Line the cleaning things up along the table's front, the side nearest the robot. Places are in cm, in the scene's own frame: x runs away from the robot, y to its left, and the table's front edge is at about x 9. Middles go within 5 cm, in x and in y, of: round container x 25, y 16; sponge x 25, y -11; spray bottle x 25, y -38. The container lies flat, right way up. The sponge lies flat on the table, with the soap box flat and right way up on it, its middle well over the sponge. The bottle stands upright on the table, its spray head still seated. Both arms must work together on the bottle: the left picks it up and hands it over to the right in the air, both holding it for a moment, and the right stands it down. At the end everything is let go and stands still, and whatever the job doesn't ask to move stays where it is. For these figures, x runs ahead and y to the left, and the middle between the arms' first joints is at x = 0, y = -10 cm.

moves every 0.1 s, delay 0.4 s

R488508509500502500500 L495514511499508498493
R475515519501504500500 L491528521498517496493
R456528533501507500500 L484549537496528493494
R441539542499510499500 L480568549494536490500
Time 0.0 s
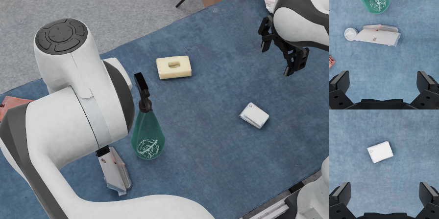C559 R570700405500600495549496413085e627612305 L463683347495599509548510413085e522617236

R430547548497511499500 L478580558492541488500
R425552552496512499500 L476584563491543487500
R423553555496512499500 L474582566491543487500
R423553555496512499500 L472580568491543488500
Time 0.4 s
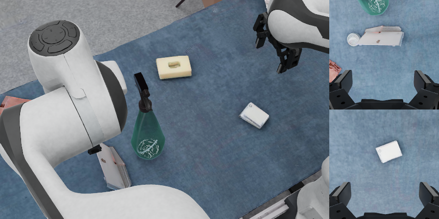C559 R566702410499600500545500411085e624610310 L460688351498599510532510406078e517613241

R423551555497512500500 L471579568492543489500
R425550555498512500500 L471579567492543490500
R427549556499512499500 L476579559493538491500
R429549556500512498500 L481580550494534492500
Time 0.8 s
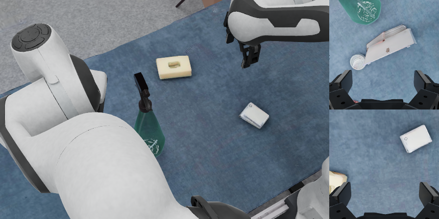C559 R547714423500600501535501406085e609605332 L454711366512599502490503401078e500605266

R436554551501510498500 L492577534495524493500
R443560546501509498500 L501573521497517494500
R458566535501506498500 L505559511499510496500
R471569527501504498500 L506546504500505497500
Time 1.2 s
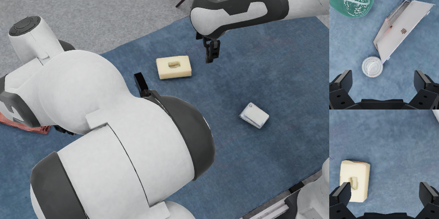C559 R527727438498600499524499403085e594609356 L446733382519598489450500413078e488610300

R484560519502502498500 L504526502501502498500
R492549513502502498500 L501513502
R496530509502501498500 L500505503
R497516507 L501503502
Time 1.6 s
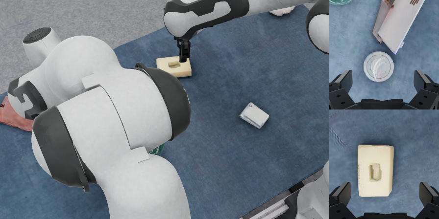C559 R511742449499600499515499401085e582619372 L446753387520596481436498424078e483620318

R497506507 L501503502
R497503506503500498500 L502503502
R498504505502500498500 L502503502
R499505504 L502503503
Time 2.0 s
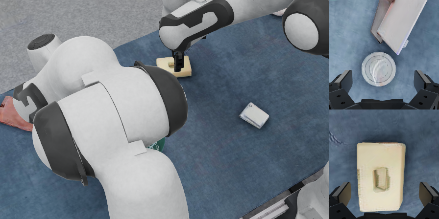C559 R509755451499600498514498401085e576627380 L446758387520596481435498424078e482622320

R500506504 L502503503
R500506504 L502503503
R500506504 L502503502
R500506503 L502503502
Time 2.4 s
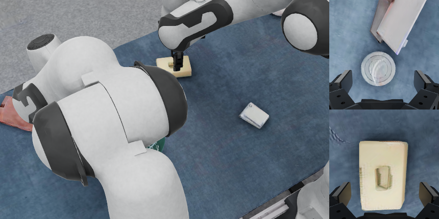C559 R508755452499600499514499401085e576627380 L446758387520596481435498424078e482622320

R499506502 L502503502
R499505502 L501503502
R499503502 L502503502
R499502502 L501503502
L501503501
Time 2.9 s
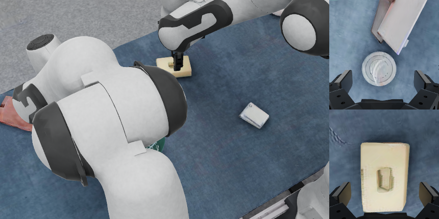C559 R509756452500600500514500401085e576627380 L446758387520596481435499424078e482622320

L501503501
L501503501
L501503501
L501503502
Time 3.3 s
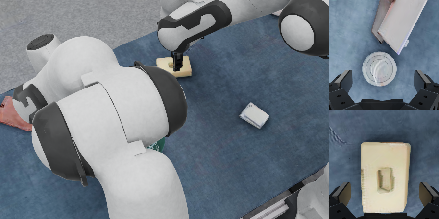C559 R509756452500600500514500401085e575628380 L446758388520596481435499424078e482622320

L501503501
L501503501
L500503501
L500503501
R501513499 L504514500
R501527499500501500500 L507525500
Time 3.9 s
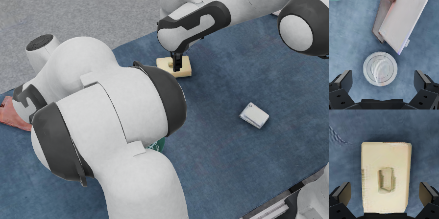C559 R508757453501600500514500401085e575629381 L446758388521596482435500424078e482622321

R501537500 L509532497
R501542500 L509537495
R500531501 L506528494
R499517502 L503518495
R497504503 L501508497
R497496504 L500502498
R497494503
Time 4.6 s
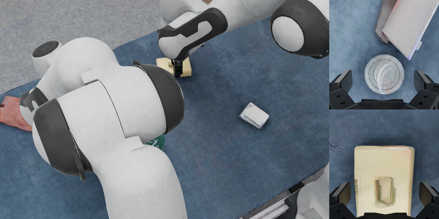C559 R509766452501600499513499401085e573632383 L449765388521596482435500424078e481624323

R499496501 L500500499
R501497499 L501499499
R502497498 L501498500
R502497498501501500460 L501498500500500500460
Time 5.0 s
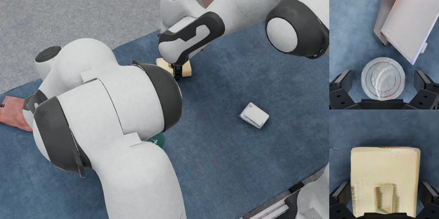C559 R509769452501600499513499401085e571635385 L449768387521596482435500424078e481626325

R502497498501501500460 L501498500500500500460
R502497498500501500460 L501498500500500500460
R502497498500500501460 L501498500500500500460
R502497498500500501460 L501500499499500500460
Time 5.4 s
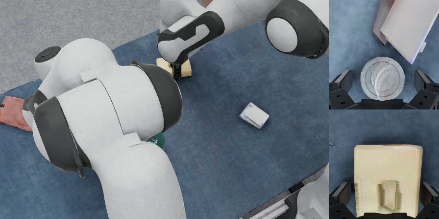C559 R508769453501600500513500401083e571635385 L449768387521596482435500424077e480626325

R502497498500500501460 L502500499499501500460
R502497498500500501460 L501500498499500500460
R502497498
R502497498 L501500498
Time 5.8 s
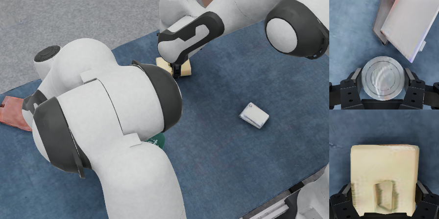C559 R508769453501600500513500401068e571635385 L448767387521596482435500424049e480626324

R502497498 L501500498
R503497497 L501500498
R503483497 L497486501
R503468497 L494471503
R504456496 L491458506
R505450494 L489448506
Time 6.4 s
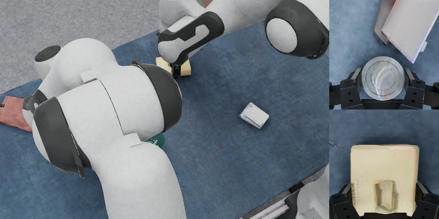C559 R508769453501600500513500401068e571634385 L449767388521596482435500424049e480626324

R507461491 L490458503
R507476489 L492471498
R507491487497500499490 L494485494
R507500487496500499490 L496494493497500502490
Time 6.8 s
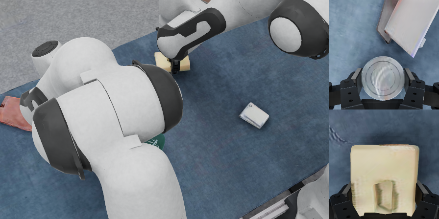C559 R507762455500600502513502401068e572632383 L448762390522596483435502424049e481625323

R506503488496500499490 L496497493497500502490
R505501489497500500490 L496497493497500502490
R504500491497500500490 L496497493497500502490
R503499491 L496497493497500502490
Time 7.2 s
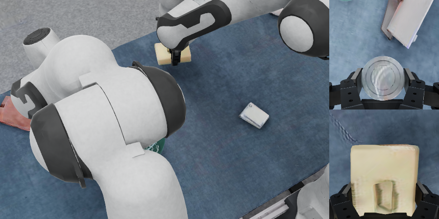C559 R508754455500600503513503401068e575628380 L447754391523596484434503425049e481622320

R503499492 L496497493497500502490
R503499492 L497497494497500502490
R503499492 L498497496
R503499492 L500496498
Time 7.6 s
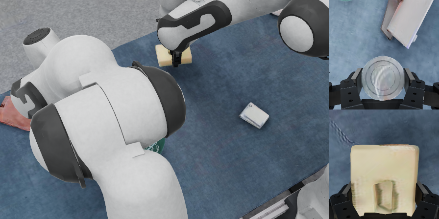C559 R508755455501600503513503401068e575628380 L447754391523596484434503425049e481622320

R503499492 L500496500
R503499492 L500496500
R502498493 L500496500
R501497494 L500496500
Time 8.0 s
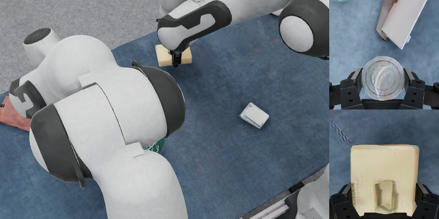C559 R508755455501600503513503401068e575628380 L446754390521596482434500425049e481622320

R501497496 L501496500
R501497498 L501496500
L501497501
L501497501
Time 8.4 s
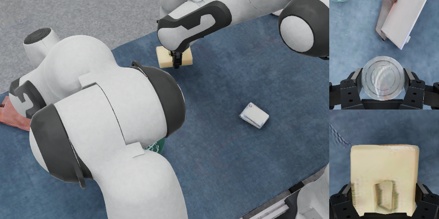C559 R509755453501600501512501401068e575627380 L446754390521596481434500425049e481622320

L501498501
L501498501
L501498501
L501498501
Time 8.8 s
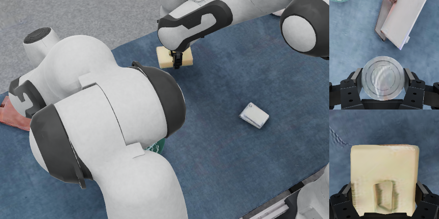C559 R509754452501600501512501401068e575627379 L446754389521596481434500425049e481621319

L501498501
hold
hold
hold
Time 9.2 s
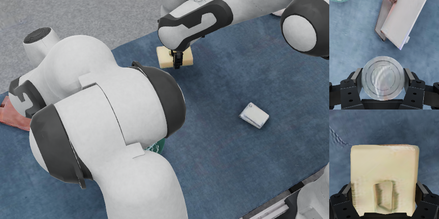C559 R509754452500600500513500401068e576627379 L446754389521596481434500425049e481621319

hold
hold
hold
R510500485500498500490 L498491487500501500490
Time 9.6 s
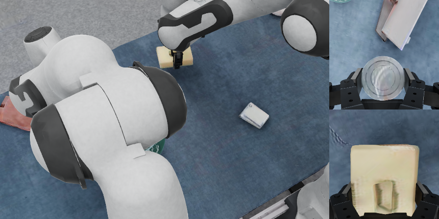C559 R509754452500600500513500401068e576627379 L446753390521596481434500425049e482621319

R519500469500496500490 L496481474500503500490
R533498446500493500490 L494465455501506499490
R542496430501491501490 L494453439501508499490
R546494418502490502490 L497449426502510498490
R547492413502490502490 L502449418503511498490
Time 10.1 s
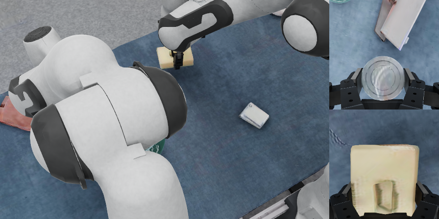C559 R510755451501600500514500401068e576626378 L445753389520596480434499425049e482620318

R541491410503490502490 L512462415504513498490
R534490409503489502490 L522475414504514499490
R522490409503489502490 L536499420503514499490
R511491408503489502490 L546518426503513499490
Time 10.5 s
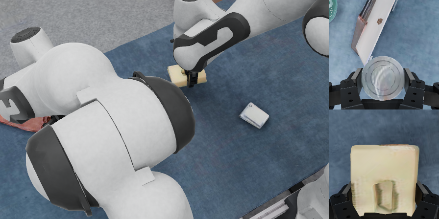C559 R518755435502600498521498402068e581619371 L442743377519596477430497429049e484614309

R498491408503489503490 L552536437504513499490
R489491409503489503490 L554547444504513500490
R483494413503490503490 L550550454504512500490
R480496418503492503490 L544548462504510500490
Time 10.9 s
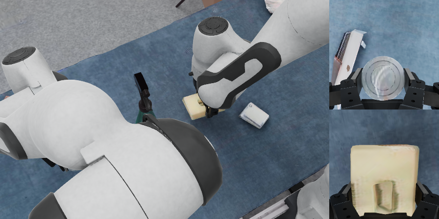C559 R531754403503600497533497406068e591609353 L446733350517595475422498438049e491606285

R482508438503494503490 L531547476504508500490
R485519456503497503490 L519546486503506501490
R488528478502499503490 L508541495502505501490
R489535491 L502539499501504500490
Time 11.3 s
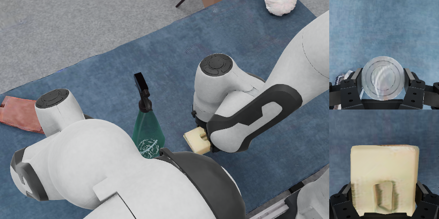C559 R530754375503600498545497411068e595606340 L460746333516595474416499446049e495604275

R488537496 L499536502500503500490
R487537498498501502490 L499533503
R487532499497502502490 L500528503
R485527500497502502490 L500524504
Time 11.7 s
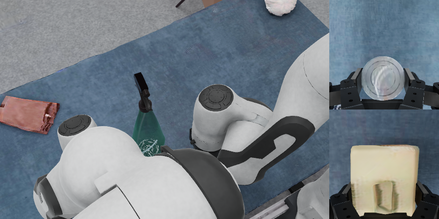C559 R528757362502600502549501413068e595606336 L467757327514596476414500450049e494605278

R483519499498501502490 L500518506
R481513499 L500514507
R480509498 L500511507
R481507497 L500509507
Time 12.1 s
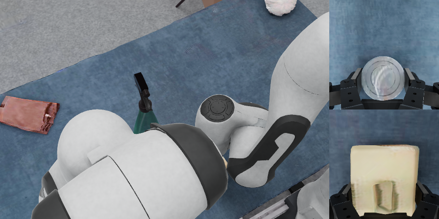C559 R530764361502600502549501413068e588608344 L467764326512596475413499451049e491606286

R481507497 L500509507
R482507497 L500509507
R483507497 L500509507
R483508498 L500509507
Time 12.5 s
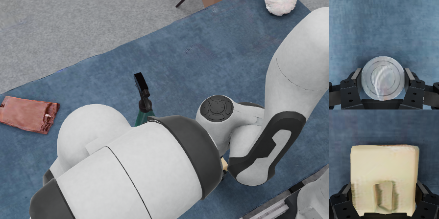C559 R530767362502600501549500413068e585609347 L467765326513596475413498451049e490607289

R483508498 L500509506
R483508498 L500509505
R483508497 L499507503
R483508497 L499505502
R485508497 L499504501
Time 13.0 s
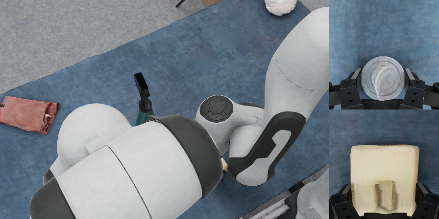C559 R530767361502600501549500413068e585609347 L467766327513596476413499451049e490607290

R488508497 L499504501
R490508497 L499504501
R491507497 L499504501
R491507497 L499504501
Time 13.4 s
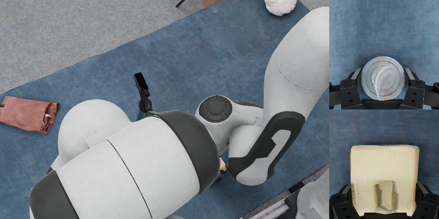C559 R528767362501600502549501413068e585609347 L467766327513596476413499451050e490607292

R491507497 L499504501
R491507497 L499504501
R491507497 L499504501
R491507497 L499504501
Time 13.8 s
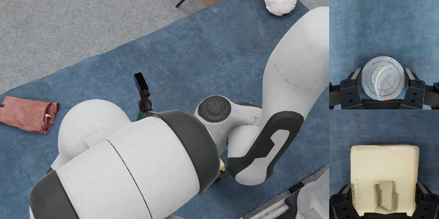C559 R528767362501600501549501413068e584609347 L467766327513596476413500451050e490607292

R492507497 L499504501
R493506498 L499504501
R496504499 L499504500
R498501500 L499504500
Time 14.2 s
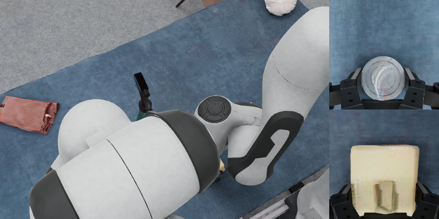C559 R527767361501600502549501413068e584610348 L467767328513596476413500452050e490607292

L499504500
R499498501 L499504500
R499498501 L499504500
R499498501 L499504500
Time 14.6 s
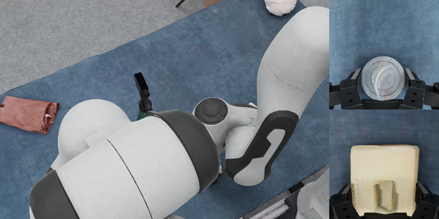C559 R526769361501600500549500413068e582611350 L467767328513596476413500452050e490607292

R499498501 L499504500
R499498501 L499504500
L499504500
L499504500
L499504500
L499504500
R501499500500500500517 L499504500500500500529
R501499500500500500517 L499504500500500500529
R501499500500500500517 L499504500500500500529
R501499500500500500510 L499503500499500500521
L499502500499500499509
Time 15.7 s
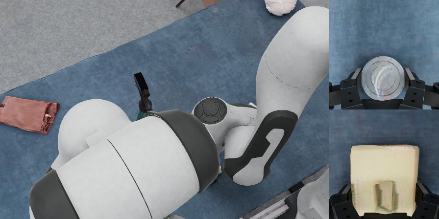C559 R525769361500600500548500413068e581611350 L467767328513596476413500452050e490607292

hold
hold
L500497500
L500497499
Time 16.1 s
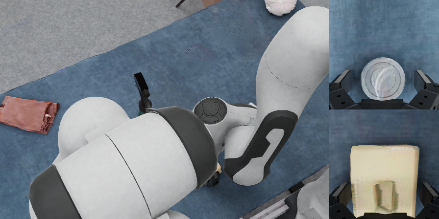C559 R525769361500600500548500413085e581611350 L467768328513596475412500452078e489608294

L500497499
L500497499
L500497499
R501482501 L500478499
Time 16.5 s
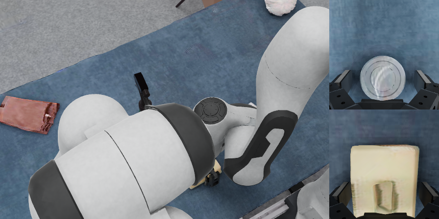C559 R525769361500600500549500413085e582611349 L467768328514596475412500452078e489608294

R501466501 L500459499
R507450508501503499500 L499441504499495496500
R515439516502507498500 L498428509499491494500
R531444531503517497500 L496432518497481487507
R544454541503526496500 L496443525495473480507
R558469552502536495500 L495457530491467474506
R565479558501543495500 L491468533488466470500
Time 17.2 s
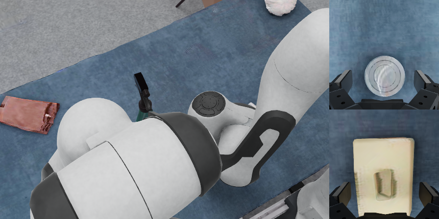C559 R524762361500600497546498411085e587608344 L467762329518594472413502451078e490607290

R567485560499547495500 L487476536486465468500
R565486560499548495500 L484482537484465467500
R563486559499548494500 L484484538483465466500
R561485559499547493500 L485482538482465465500
